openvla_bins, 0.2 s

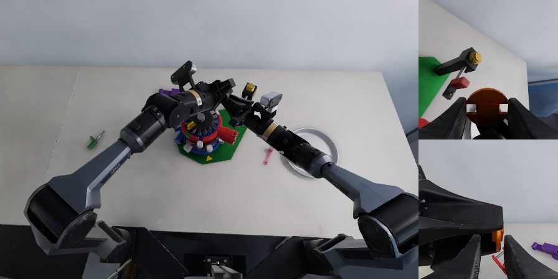R 50 -110 670, -74 -61 27, 55 -32 78, 21. L 36 -127 668, 57 -31 76, 69 -32 -65, 37. Camera 871, 0 -42 -91

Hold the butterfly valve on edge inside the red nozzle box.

128 128 128 128 128 128 52 128 128 128 128 128 128 65
